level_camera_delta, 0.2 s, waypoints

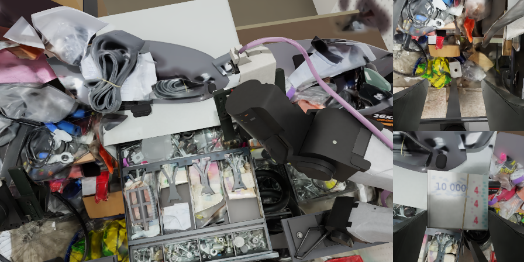R 70 549 267, -27 58 77, 94 -2 35, 75. L -346 571 107, -10 67 73, 98 -5 17, 68. Camera 1916, -3 93 37, 100 4 0

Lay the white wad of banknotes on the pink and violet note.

R497517511498497496485 L500500500500500500501
